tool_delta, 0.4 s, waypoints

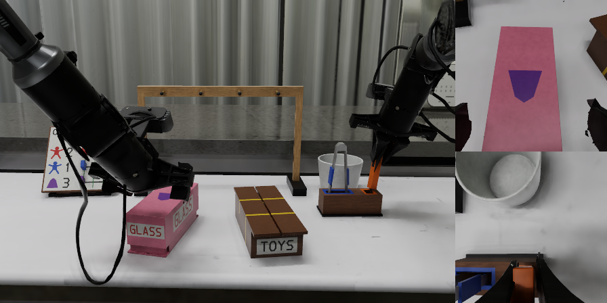R 291 213 788, -16 89 42, 99 17 1, 12. L -112 229 635, 19 64 75, 97 0 -25, 88. Camera 323, 0 25 97, 100 0 0

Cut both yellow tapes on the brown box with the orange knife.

R499493484505501501488 L500498500501500499501
